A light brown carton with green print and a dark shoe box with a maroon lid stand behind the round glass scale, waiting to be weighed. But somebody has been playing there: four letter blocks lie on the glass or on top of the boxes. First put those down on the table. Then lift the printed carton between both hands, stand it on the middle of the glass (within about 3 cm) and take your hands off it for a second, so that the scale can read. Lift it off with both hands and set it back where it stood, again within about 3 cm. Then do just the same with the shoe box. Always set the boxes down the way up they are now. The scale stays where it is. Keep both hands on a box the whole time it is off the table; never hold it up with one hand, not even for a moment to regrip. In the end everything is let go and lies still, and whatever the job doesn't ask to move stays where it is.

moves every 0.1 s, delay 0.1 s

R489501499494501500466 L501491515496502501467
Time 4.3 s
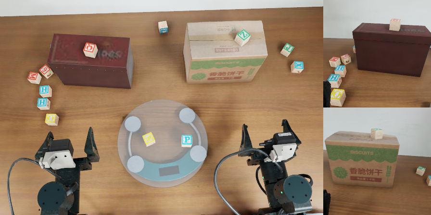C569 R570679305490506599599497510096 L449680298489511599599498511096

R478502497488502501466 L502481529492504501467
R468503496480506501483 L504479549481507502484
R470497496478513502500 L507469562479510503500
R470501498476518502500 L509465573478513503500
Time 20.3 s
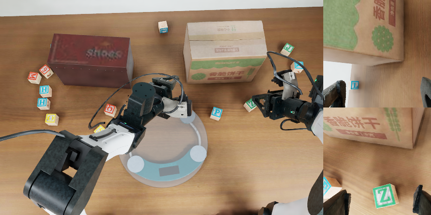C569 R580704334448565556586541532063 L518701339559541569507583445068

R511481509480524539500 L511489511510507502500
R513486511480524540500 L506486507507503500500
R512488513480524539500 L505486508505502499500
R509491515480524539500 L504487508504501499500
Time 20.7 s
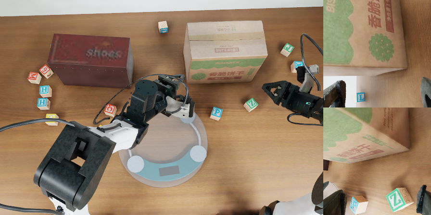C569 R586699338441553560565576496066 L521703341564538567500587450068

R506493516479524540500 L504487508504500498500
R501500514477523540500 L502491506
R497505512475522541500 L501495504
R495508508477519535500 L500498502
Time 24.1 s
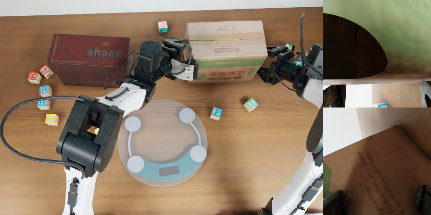C569 R581705371437540566500586449067 L524700370563535569503588453068

R415457474507468515500 L593468437504536490500
R416444476510467514500 L594441437509537488500
R416431477513466514500 L593414437514538486500
R417416479515466514500 L592401435514538486500
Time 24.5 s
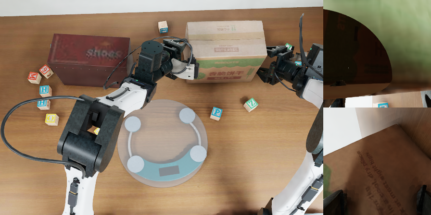C569 R581705371437541566499585447067 L524700370562535570504588453068

R417403481517465514500 L592388432514539486500
R418392482519465513500 L591380431515540485500
R419384483522464513500 L592376431517540484500
R419389481523464513500 L592382431517540484500
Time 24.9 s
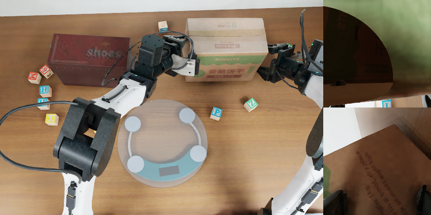C569 R580698371438544565498582443067 L524692371561538570503587451068

R419399479522464513500 L591393429516540485500
R418413477521464513500 L590407428515540485500
R418421476520464513500 L590415428514540486500
R417424475520464513500 L590418429513539486500
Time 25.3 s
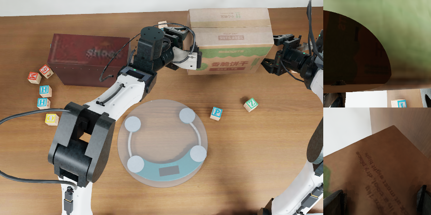C569 R581692372438543566499584445067 L524686371561536571503588453068

R417424475520464513500 L590418429513539486500
R417424475520464513500 L590418429514539486500
R417424475520463513500 L589418429514539486500
R417424475520463513500 L589418429514539486500
R417423475520463513500 L589418429514539486500
R416426460520461516500 L581428417512541486500
R416429446519460518500 L574437405511543486500
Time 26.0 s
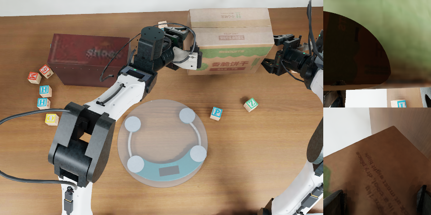C569 R581692372439543567498583445067 L524685371561536570503588453068

R412430427519459519500 L562439390510542486500
R411430417518458519500 L554441383509541487500
R409429410518458520500 L543441381509539487500
R409427408520458520500 L536443383510538487500
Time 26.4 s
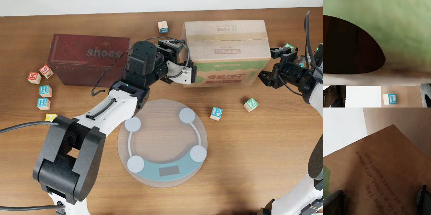C569 R576692359436542564498583444067 L520685357563535569503588452068

R409430406519458521500 L529448386509537487500
R410435406518458521500 L523454390508536488500
R411439407517458520500 L517462393507535489500
R414442407516459520500 L513468395505535490500
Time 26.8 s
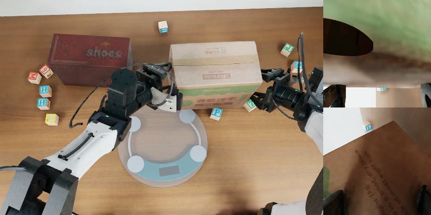C569 R565689336430539560499583444067 L508681334565533568504588453068

R416446411515461519500 L509471399505535490500
R419452414514463518500 L506474401505535490500
R423455420514464517500 L506477407506535490500
R428458425513466515500 L507479411506536489500
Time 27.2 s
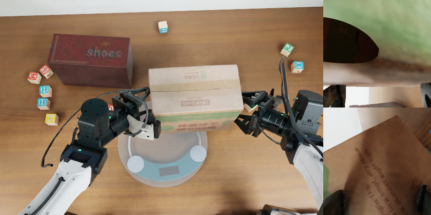C569 R550687318423536553501584445067 L494681316564534569505588452068

R435460432512468514500 L512481419506537489500
R441463437511469513500 L516483424506537489500
R447467443510470513500 L520485429507537489500
R451471447510471512500 L523488432508537488500
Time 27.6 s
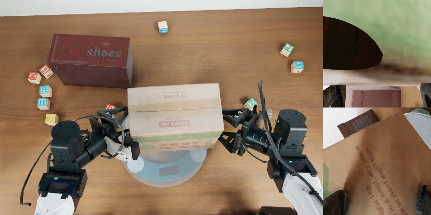C569 R541688308420534549502584446067 L484682306564534569506587451068

R456479452510472511500 L527495439509537488500
R460487456509473511500 L531500444510537488500
R465490461509473511500 L536503450508536488500
R469489465508473510500 L540502453507536489500
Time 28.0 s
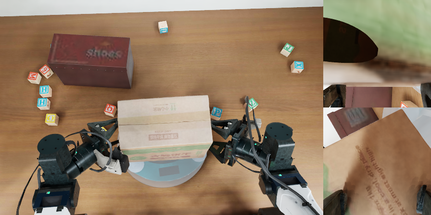C569 R535693302418532548503585448067 L478688299566532569506588453068

R472486467505474509500 L541500456504534489500
R473484467504475509500 L540498457503532489500
R475480471505477509500 L536496461502528490500
R478481474505479509500 L532497465501525491500
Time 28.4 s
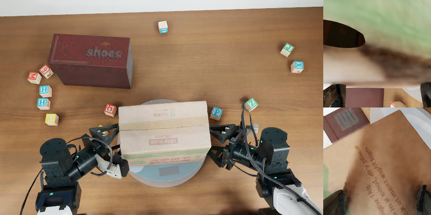C569 R535698301419534547503583445067 L478692298566533567506587451068

R484482480505482507500 L525498472501521494500
R490484486505486506500 L518500478501516496500
R495482494506491504500 L511498485502511498500
R500482502508495502500 L503497493503506500500
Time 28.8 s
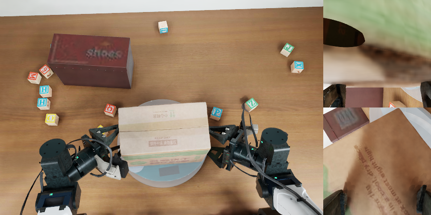C569 R535698300418534546503583445067 L478693298567533567505587451068

R506480506509497501500 L496496497503504501500
R512477510510499500500 L489495500504502502500
R511477510510498501500 L489495500504502502500
R510477510511498500500 L493497497504504501500
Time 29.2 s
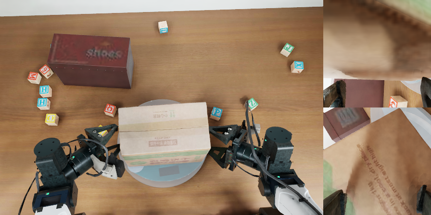C569 R538696301417532546503585447067 L474692299565534568505588452068

R506482507509498500500 L500497495504505501500
R504484506508499500500 L504497495503506501500
R503485506507499500500 L505497495503506500500
R503485507506500500500 L505497496503505500500
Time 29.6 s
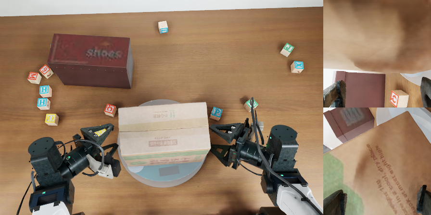C569 R538695300416531545503586448067 L473692299565533568504588453068

R503485507506500500500 L505497495502504500500
R503486508506501500500 L505497495502504500500
R503488506505500500500 L504498496502503500500
R502494503503500499500 L503498498
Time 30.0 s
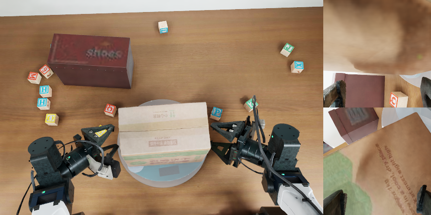C569 R539693302416529547503588452067 L473692298567533567503588453068

R501496502 L502499498
hold
hold
hold
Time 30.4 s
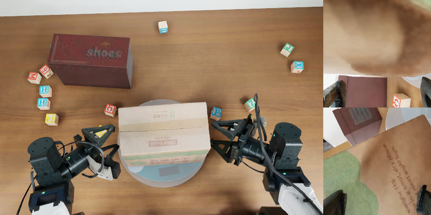C569 R539692302416528547504589454067 L474692298568532566502589454068

L500502500
L500502500
L500502500
hold
hold
L500502499
L500502499
L500502499
L500503499
L500503499
L500502499
L500502499
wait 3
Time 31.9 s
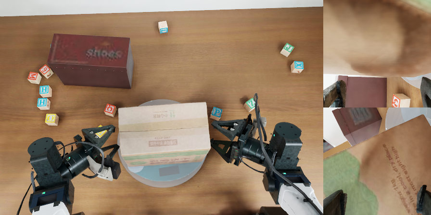C569 R539692302416528547504588453067 L474692298568532566502589454068

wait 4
R495499501500498500500 L507505496498498500500
R490498503501496501500 L515511492496496499500
R486501499500496501500 L518508492497498499500
R484505493497495501500 L515504496497499498500
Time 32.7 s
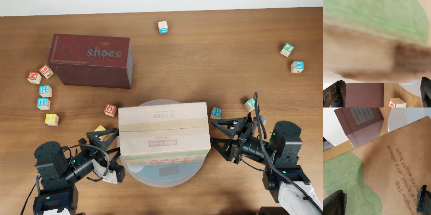C569 R538691303415527546505590456067 L478694295567533567502589454068

R482504486495493503500 L516498495497505496500
R481504482495491504500 L522496488498511494500
R478502475495487505500 L528494482499516493500
R474501468495482506500 L533492477499520491500
